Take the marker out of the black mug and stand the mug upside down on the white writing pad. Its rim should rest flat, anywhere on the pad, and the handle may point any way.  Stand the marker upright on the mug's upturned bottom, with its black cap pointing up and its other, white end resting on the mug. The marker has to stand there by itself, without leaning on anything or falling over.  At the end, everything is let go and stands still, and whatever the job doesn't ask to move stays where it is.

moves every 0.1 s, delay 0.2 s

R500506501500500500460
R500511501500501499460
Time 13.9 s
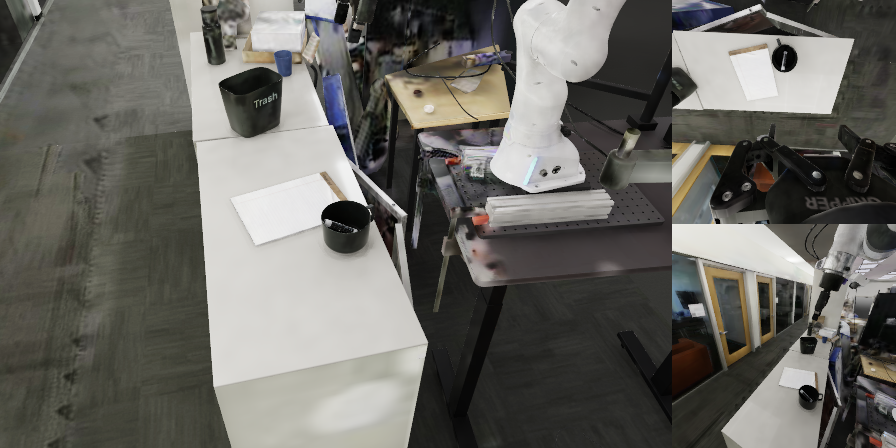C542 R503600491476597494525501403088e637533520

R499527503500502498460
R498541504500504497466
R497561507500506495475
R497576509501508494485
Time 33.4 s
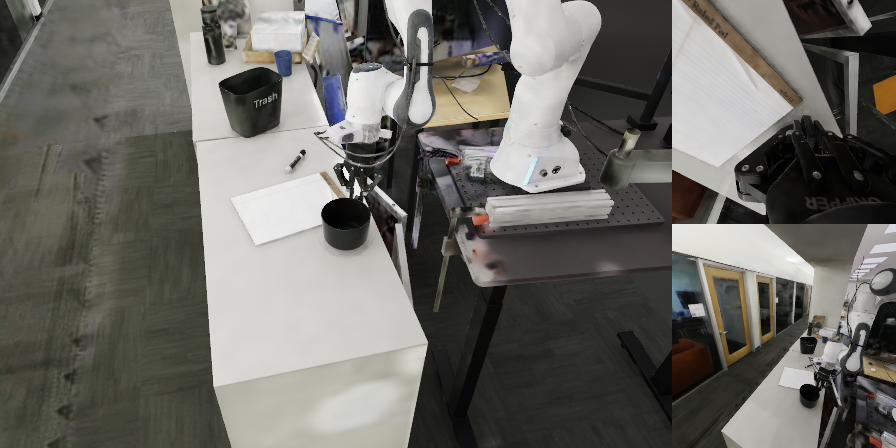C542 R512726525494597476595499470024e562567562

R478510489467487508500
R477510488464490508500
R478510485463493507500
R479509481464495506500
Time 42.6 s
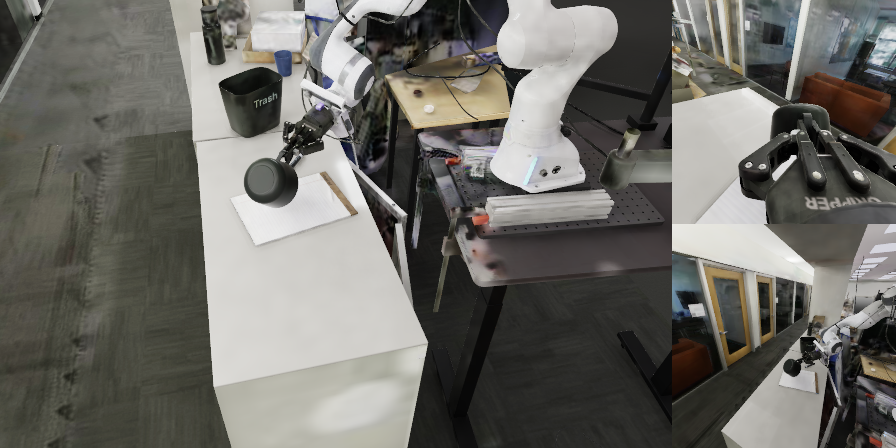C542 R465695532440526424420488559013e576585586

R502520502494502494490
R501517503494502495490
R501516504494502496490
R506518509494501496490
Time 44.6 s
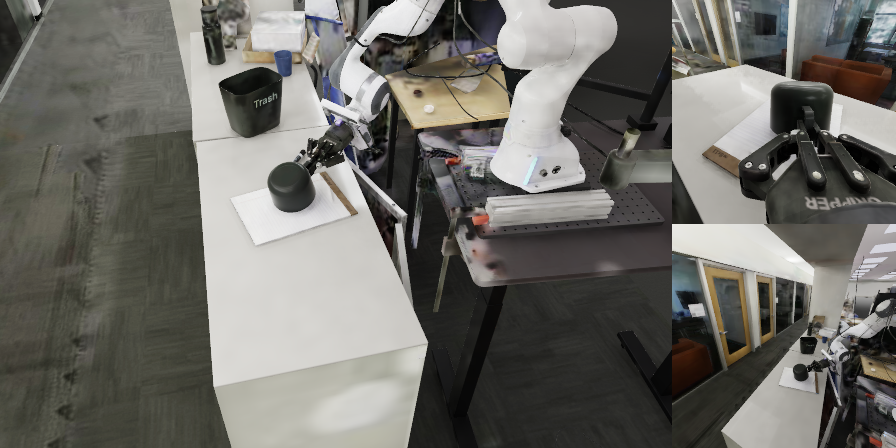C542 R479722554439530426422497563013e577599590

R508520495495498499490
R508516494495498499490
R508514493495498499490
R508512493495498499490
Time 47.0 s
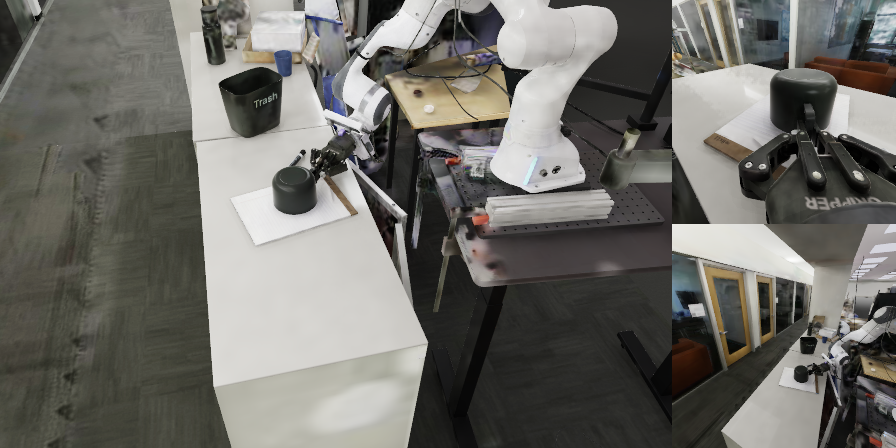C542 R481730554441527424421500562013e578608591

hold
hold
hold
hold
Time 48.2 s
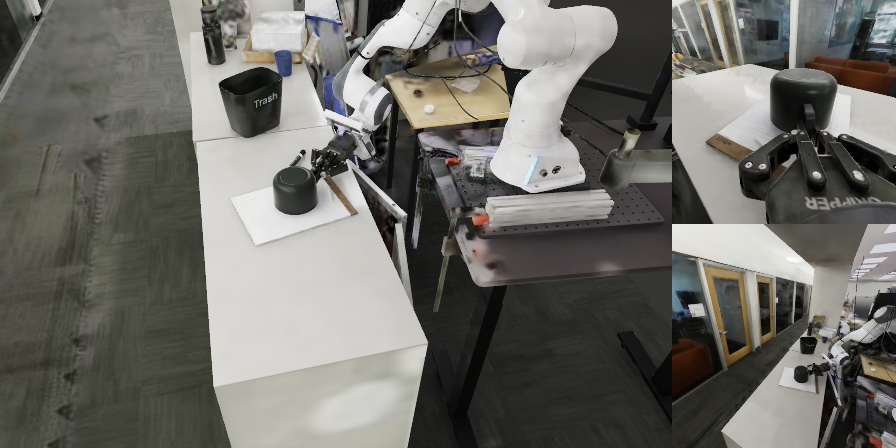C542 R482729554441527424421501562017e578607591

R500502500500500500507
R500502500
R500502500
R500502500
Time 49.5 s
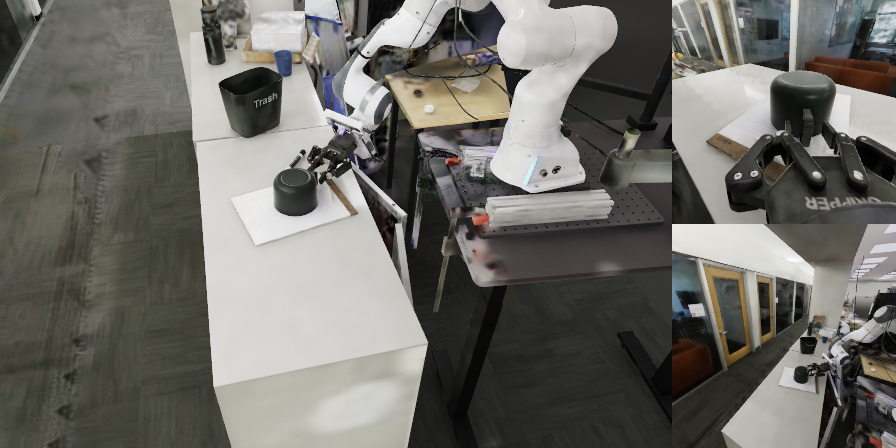C542 R482729554441528424421501562051e578606591

R494484554515490491500
R478489557520486487500
R465495554523484484500
R461501548523484483500
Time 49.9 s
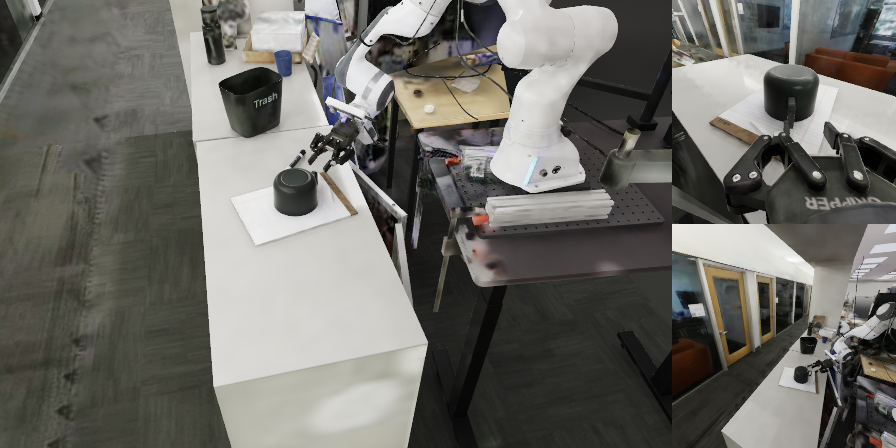C542 R484727568444537426420497560054e578601591

R461505543522485484500
R469511535517488487500
R478516529513490489500
R487525519508494492500
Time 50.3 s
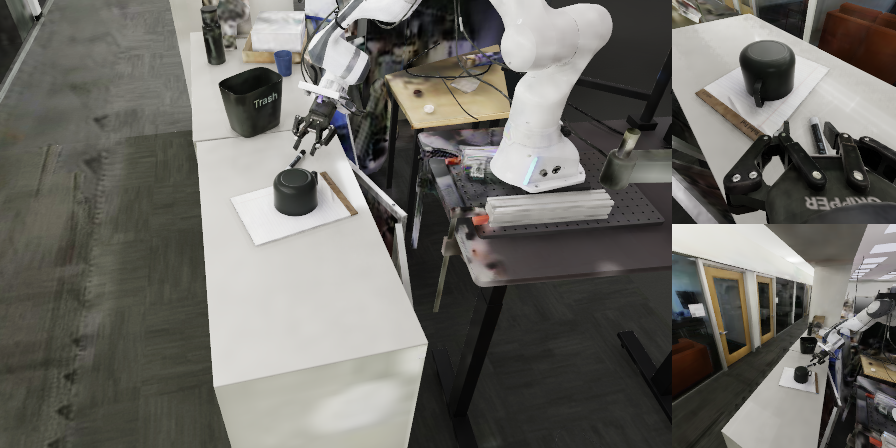C542 R473725583461561431412497547054e566597583

R493533511504496495500
R496536504501497497500
R497535500500498498500
R497528500
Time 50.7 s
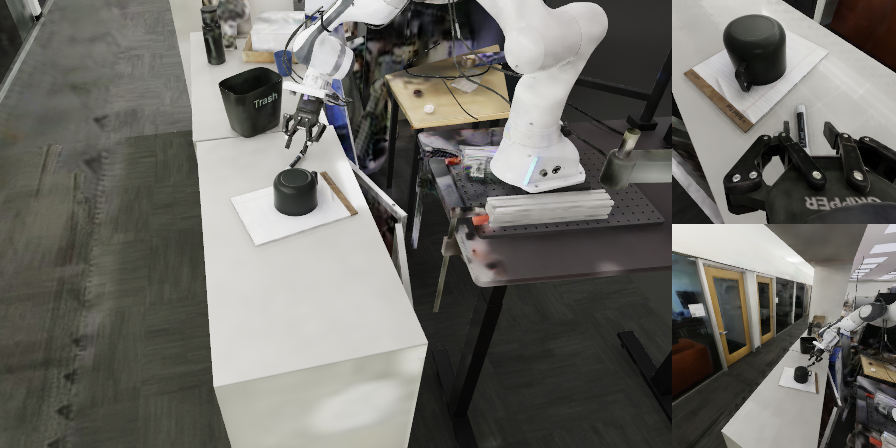C542 R468729588469570436409498542054e560601578

R497520500
R497512502
R497507503
R498505503
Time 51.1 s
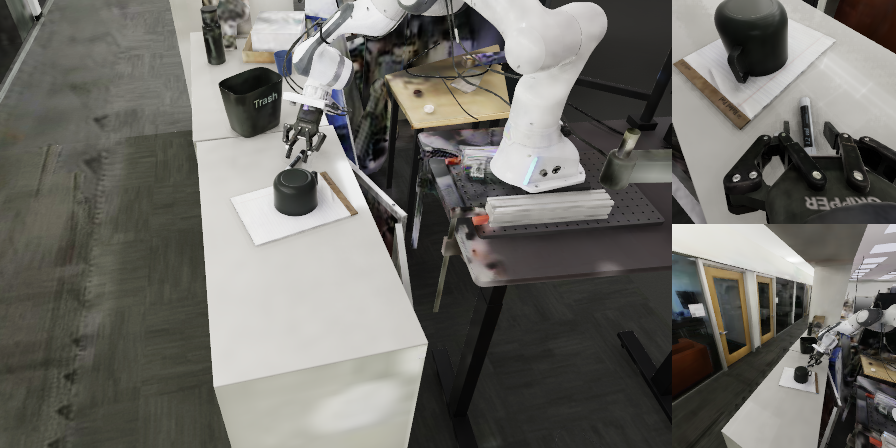C542 R468736587470570436409499542054e558607578

R499505502
R500505501
R500505500
R500504500
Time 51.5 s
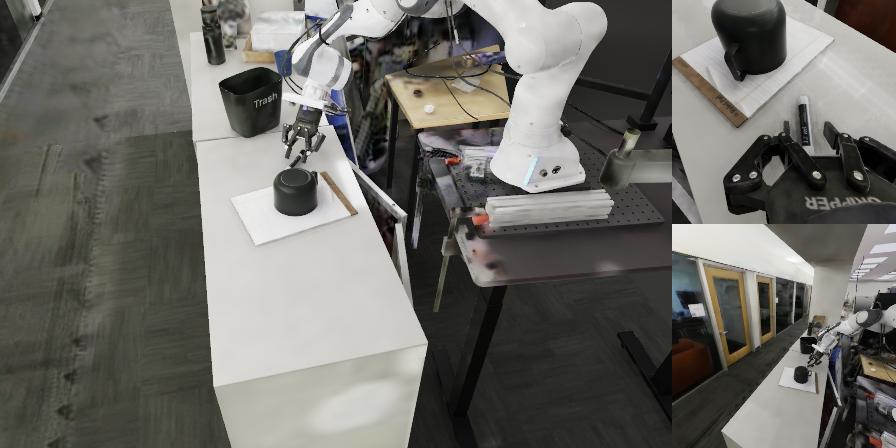C542 R467737587470571436409498541054e558609578

hold
hold
hold
hold
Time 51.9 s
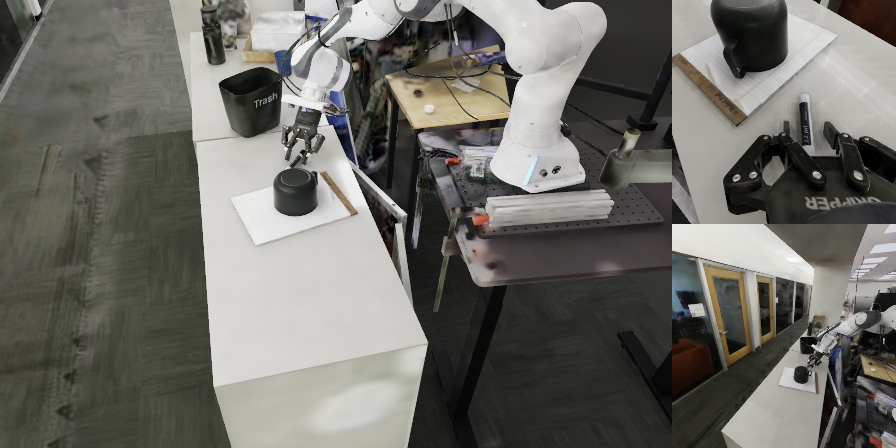C542 R467738587471571436409500540054e558610578

hold
hold
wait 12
R501499499500500500460
R501499499500500500460
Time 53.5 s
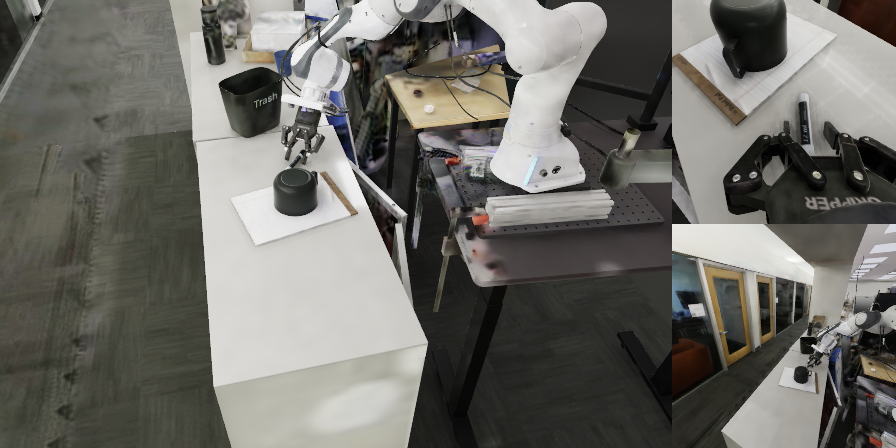C542 R467738587471571435409500540054e558611578

R500498500500500500460
R500498500500500500460
R500499500500500500468
R501499500500500500477
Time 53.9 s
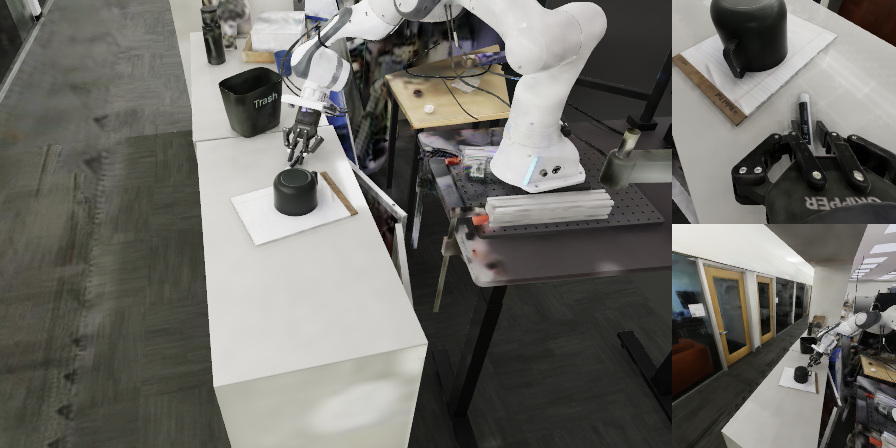C542 R467738587471571435409500540027e558611578

R500499500500500500484
R500499500500500500484
R500499500500500500484
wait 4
R500495500
R500490499502500500490
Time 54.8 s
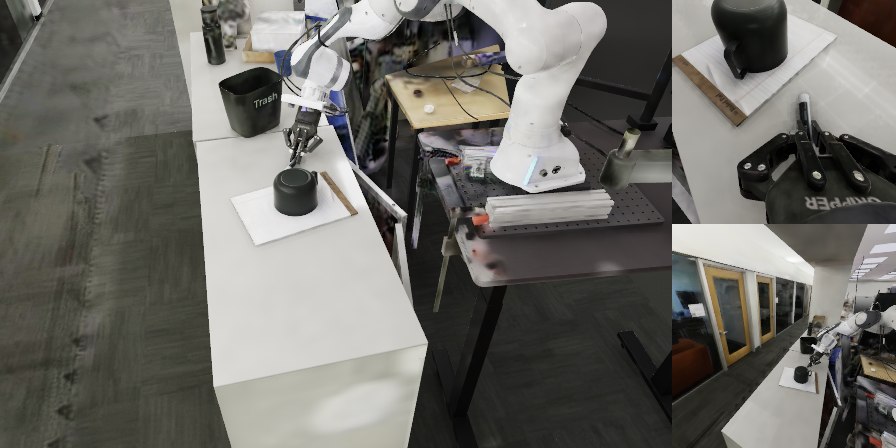C542 R467738587471571435408500540016e558610578

R500474498504499500490
R500460497507498500490
R501442495511496499490
R502430491515495499490
R504431483521492499490
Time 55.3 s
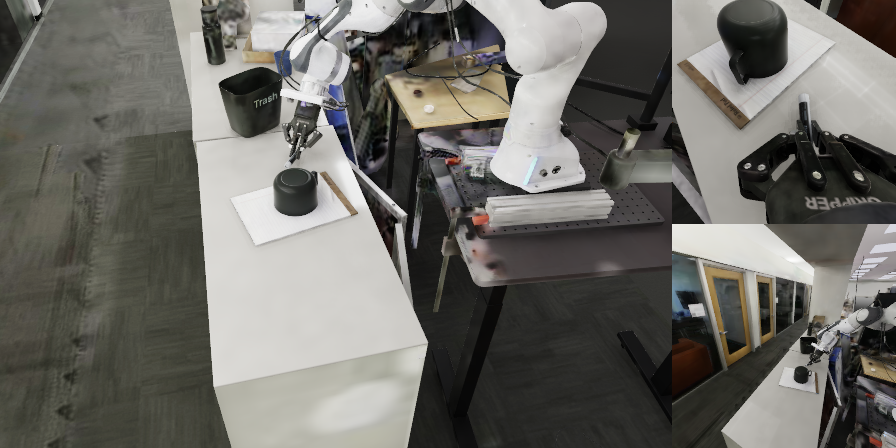C542 R467732587472572437408499539016e558603577

R507437476525491498490
R511451468531489497490
R513462464534488497490
R514470462537487498490
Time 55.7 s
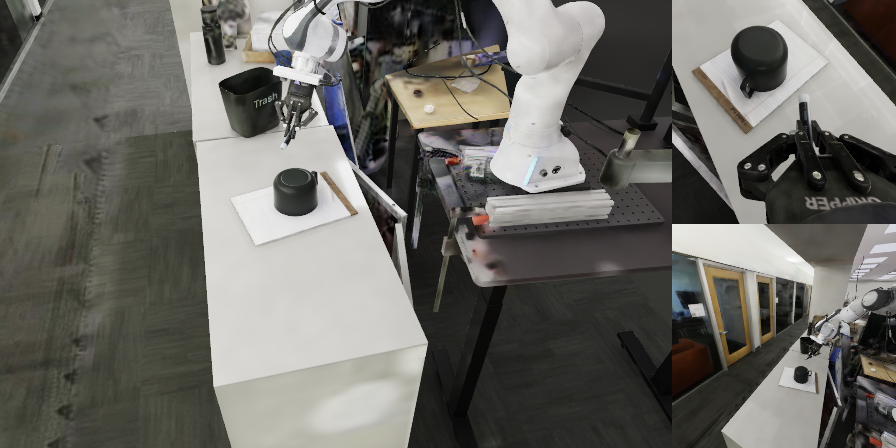C542 R465712584476583449405491531016e558581569

R513473463538487498490
R512475464538486499490
R510475465537486500490
R508476465537486501490
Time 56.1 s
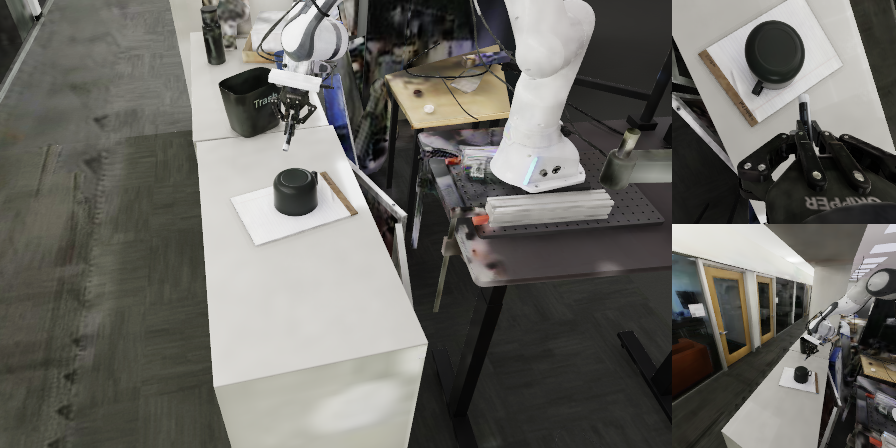C542 R466704573483596479402486514016e556563550

R505478465536486501490
R503483467534487501490
R499487474526489502490
R497489474527488502490
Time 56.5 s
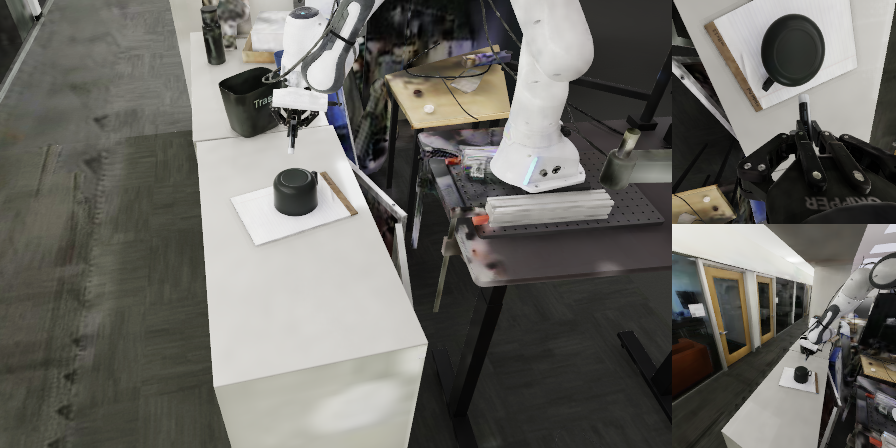C542 R469698563486598514401486495016e555554526

R495493476528488501490
R492496484523489502490
R487497478526488502490
R485498478528487502490
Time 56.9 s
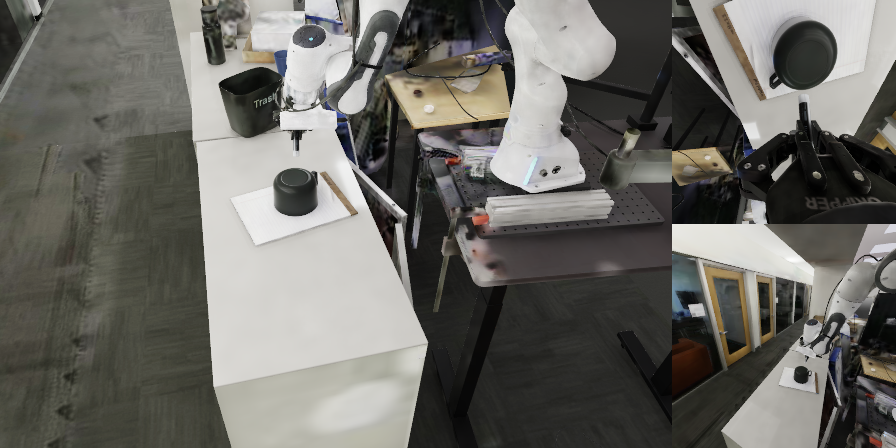C542 R473694555484592537402490483016e557554502

R485497477531486501490
R484505477527487501490
R484513480522489501490
R483520488515492501490
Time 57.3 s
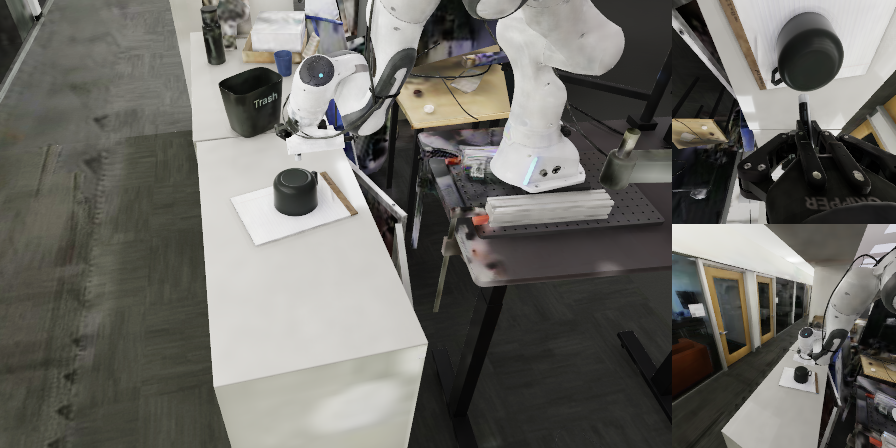C542 R474693547480581555404496472016e560562479

R482523495510494501490
R480519497506495501490
R479516495503496501490
R480512492501496501490
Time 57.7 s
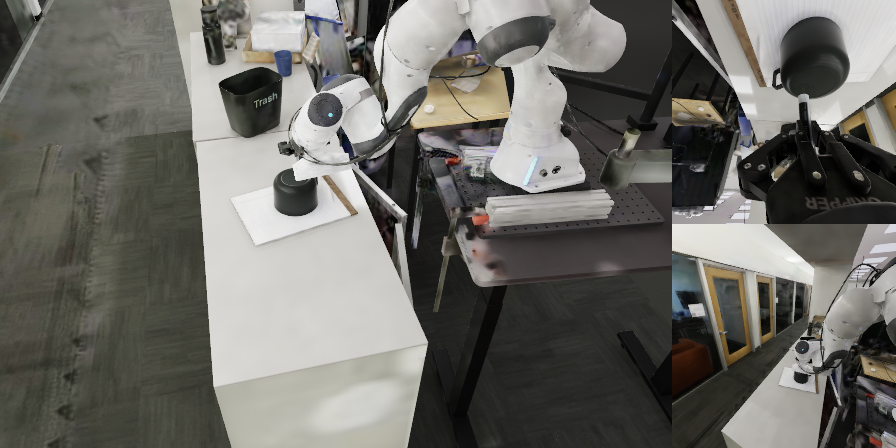C542 R475699544478572565406500467016e563573465

R481509491500496501490
R482507491500496501490
R483507491500496501490
R483507491500496501490
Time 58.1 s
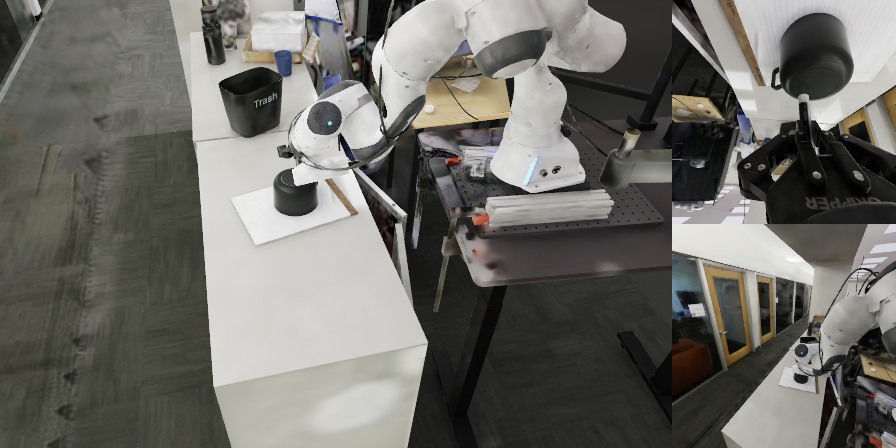C542 R474700544477571567406501467016e562577464

R483507491500496501490
R485506493500497501490
R490505496
R494503499
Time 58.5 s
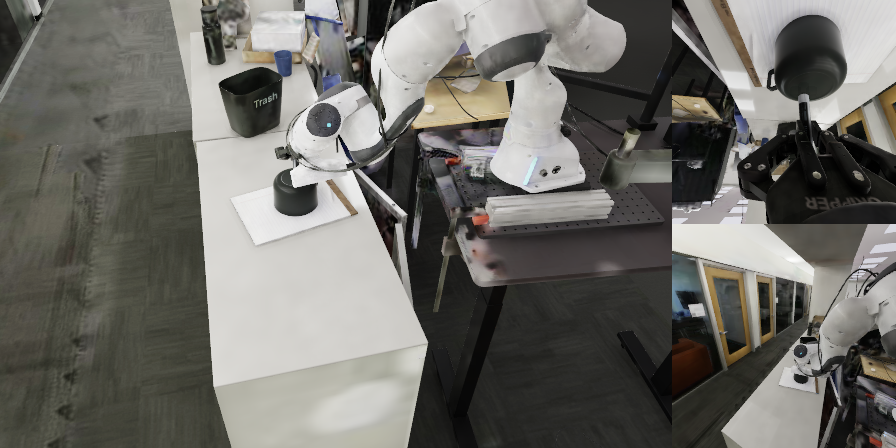C542 R472701543475571566406500465016e562578463

R498501501
hold
hold
R501499499
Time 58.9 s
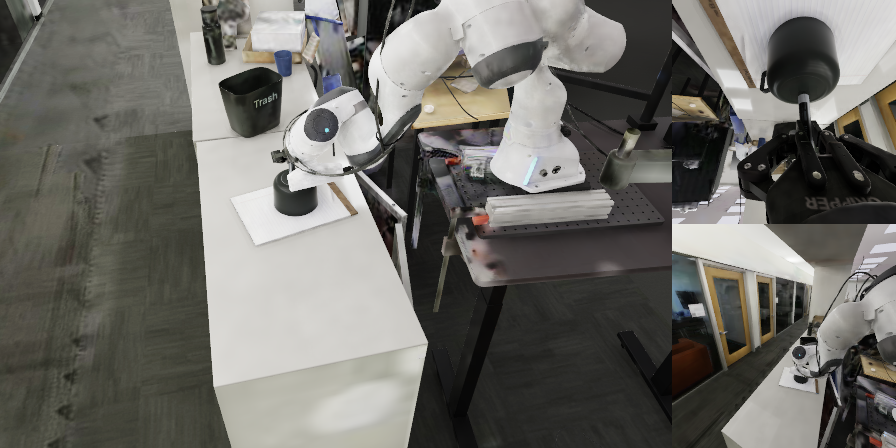C542 R469702542474570567407499464016e561581463

R501499498
R502499498
R502499498
R502499499
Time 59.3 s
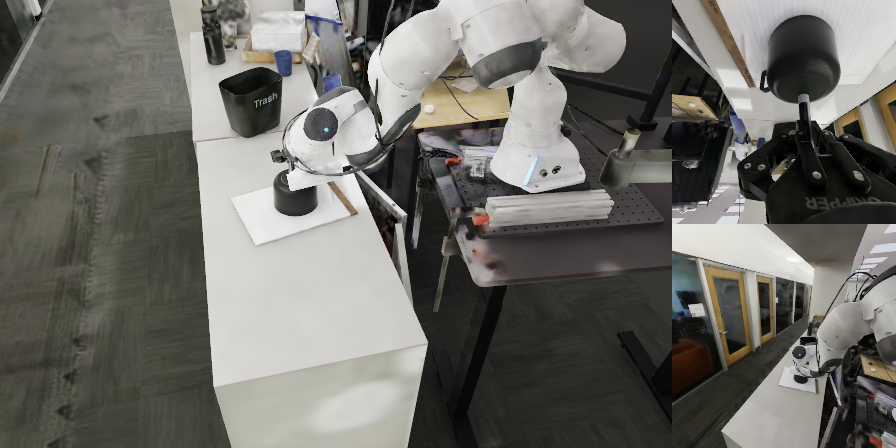C542 R469702543474570566407500464016e561581463

R502499499
R502499499
R502499499
R502499499
R502499499
R503500500
R503500501
R503500501
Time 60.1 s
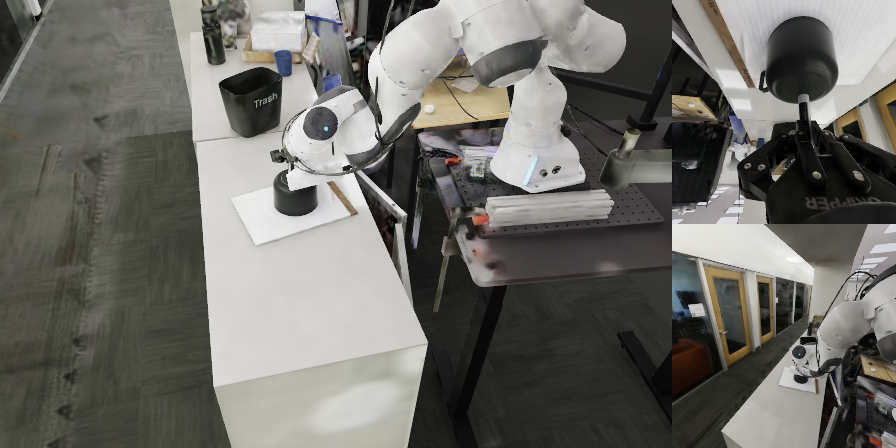C542 R469702542474570566407500464016e561580463

hold
hold
hold
hold
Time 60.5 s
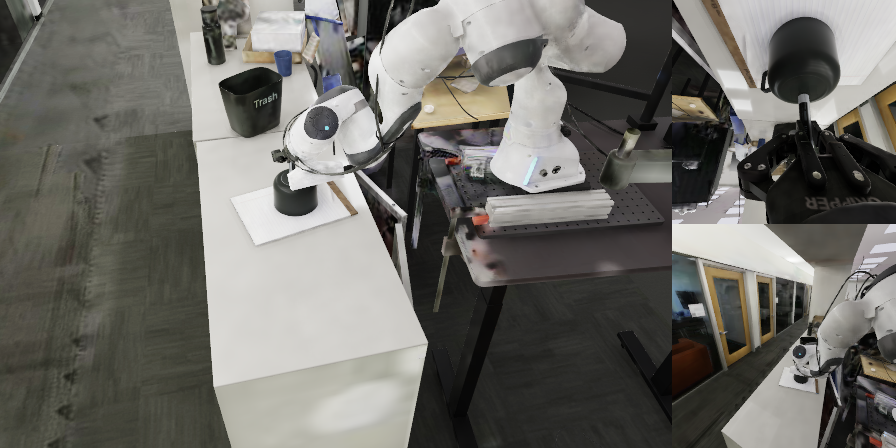C542 R470702542474571566407500464016e561580463

R500502500
R500504500
R500506500
R499507501
R499508502
R498508503
R497509504
R500500500500500500490
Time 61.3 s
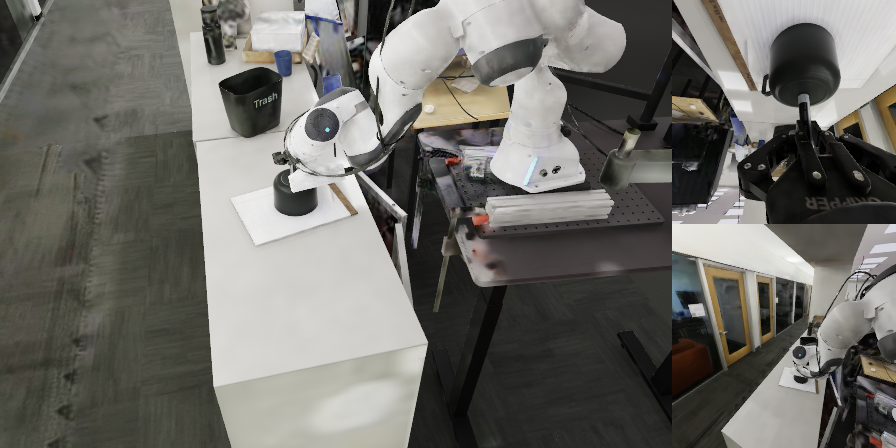C542 R470703541475571565407500464016e561580463

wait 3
R500500500500500500539
R500500500500500500539
R500500500500500500538
R500500500500500500530
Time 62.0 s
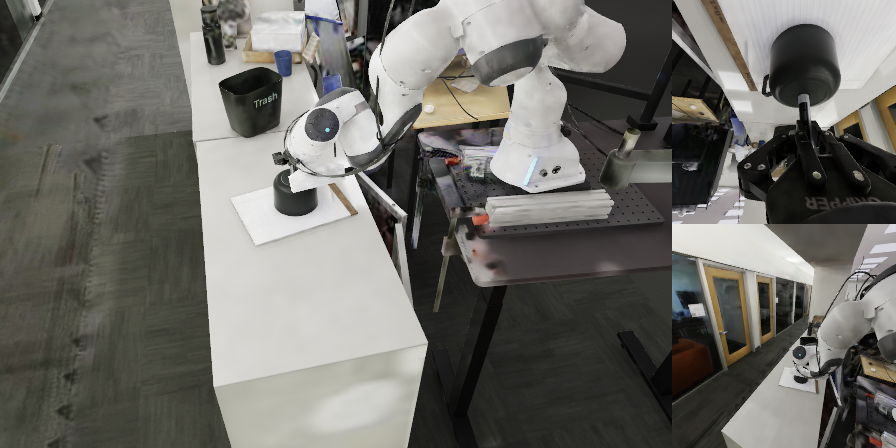C542 R470704541475571565407500464021e561580463

R500500500500500500521
R500500500500500500512
hold
hold
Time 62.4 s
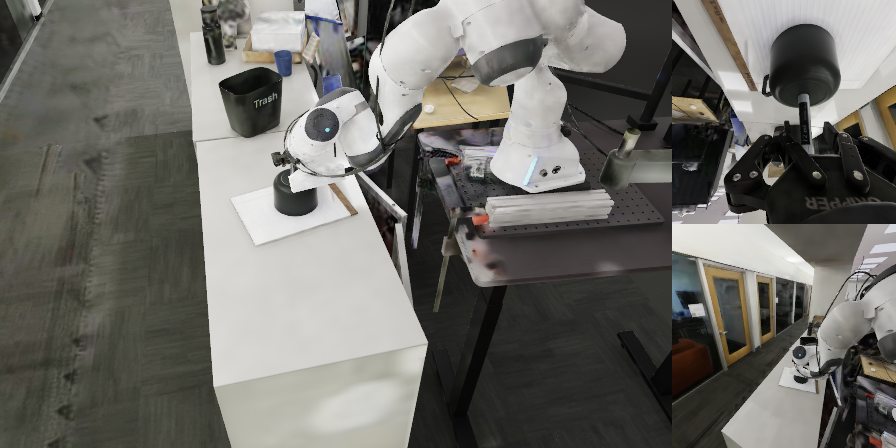C542 R470704541475571565407500464053e561580463

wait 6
R502496496
R503492492
R507481483
R511471475
R515462469
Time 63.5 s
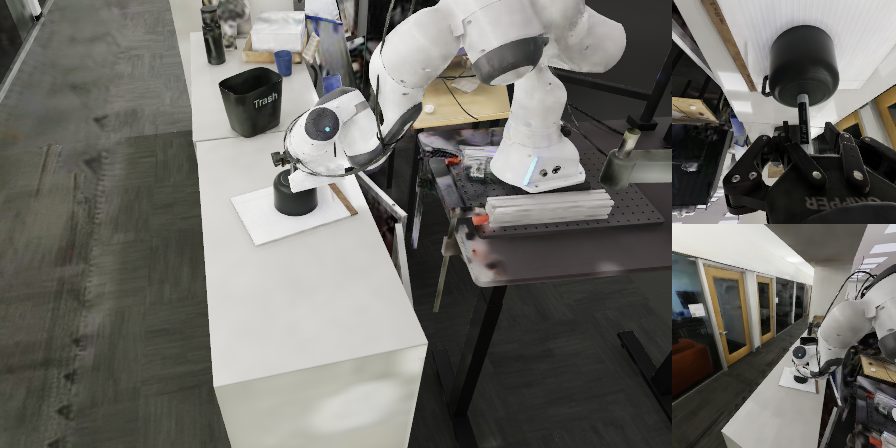C542 R470703540475572565407500464055e562579463

R517457465
R517461468
R516465474
R513474483
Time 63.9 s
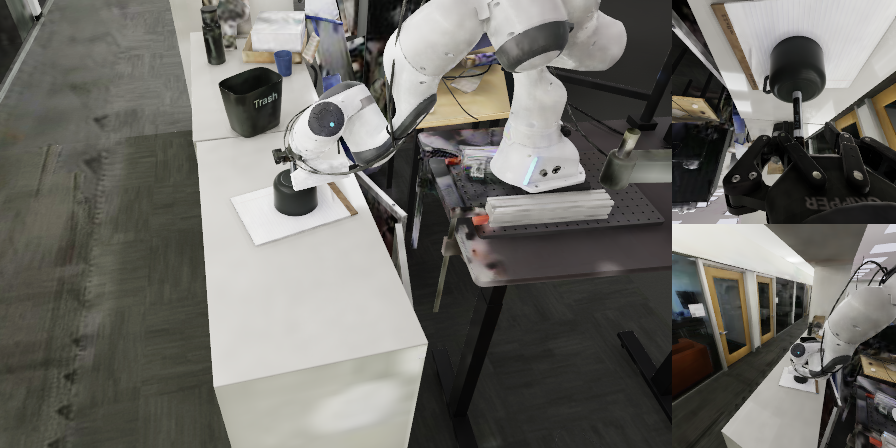C542 R473694531474572565407500463055e570572461

R509480491
R505487497
R502491501
R501493502
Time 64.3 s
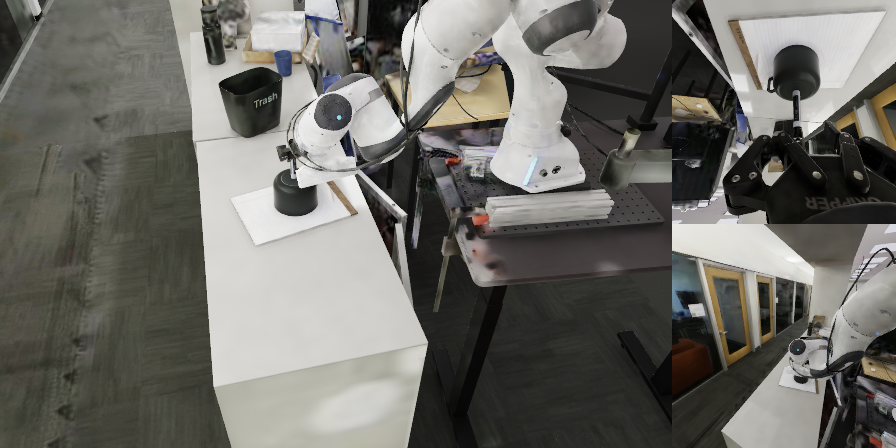C542 R476688524475572564407500463055e577566460

R500493502
R499493502
R499493501
R499494501
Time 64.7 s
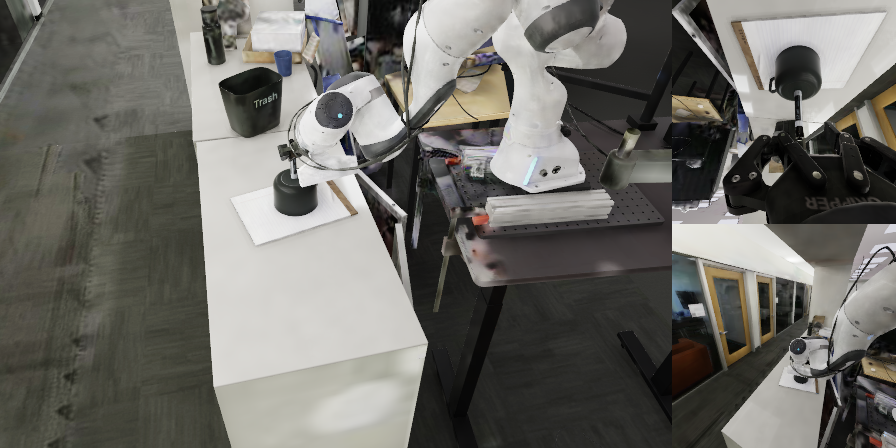C542 R477687525475572564407501464055e577565461

R499496500
R500498500
hold
hold
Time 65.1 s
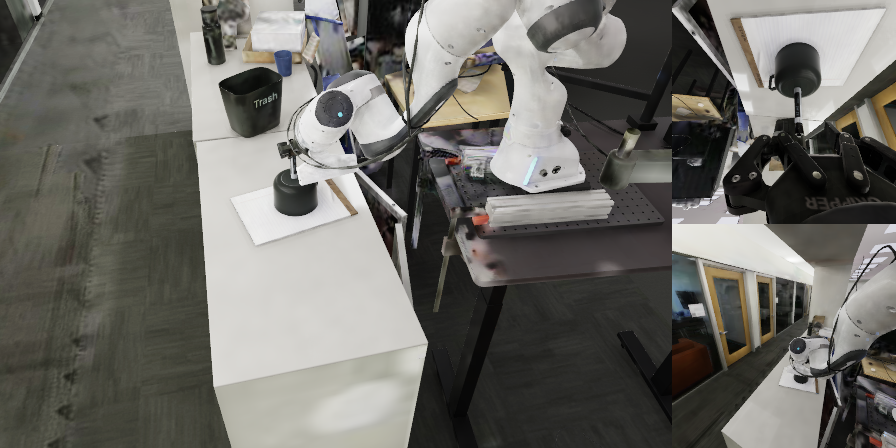C542 R477686525475572565407500464055e578565460

hold
hold
hold
hold
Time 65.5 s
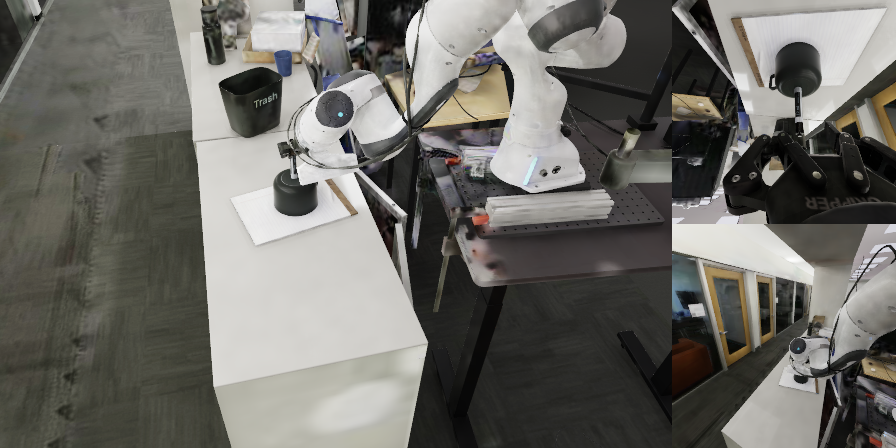C542 R477686525475572565407501464055e579565460

hold
hold
hold
hold
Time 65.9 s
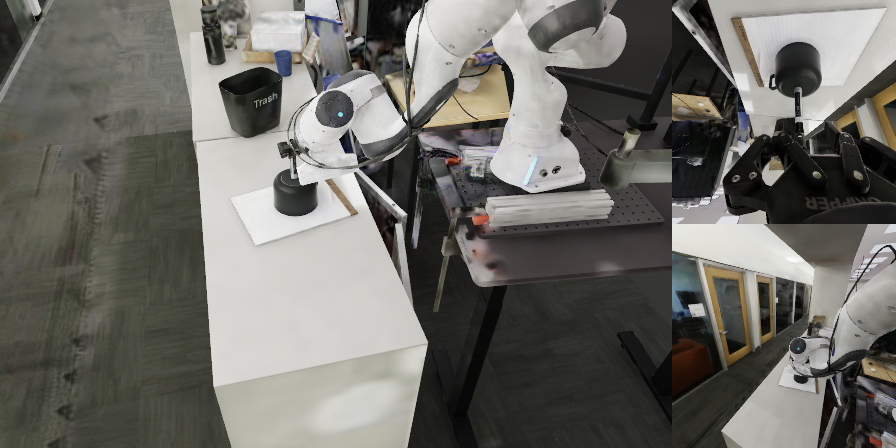C542 R477686525475572565407501464055e579565460

hold
hold
hold
hold
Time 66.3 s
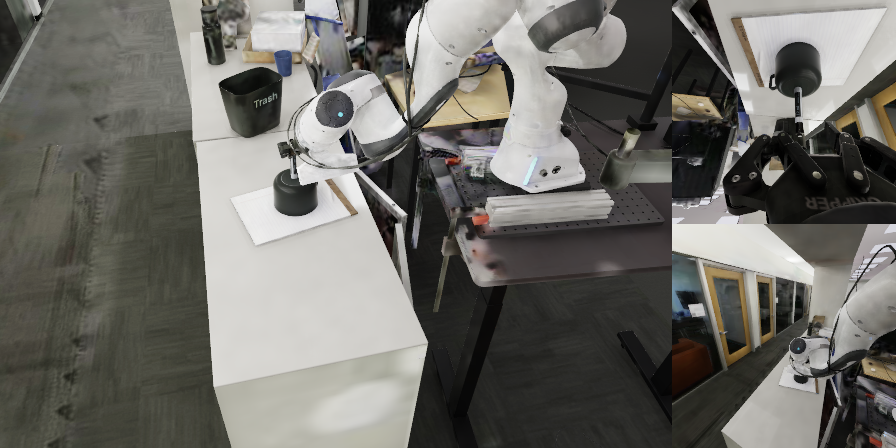C542 R477686525475572565407501464055e579565460

hold
hold
hold
hold
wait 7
done
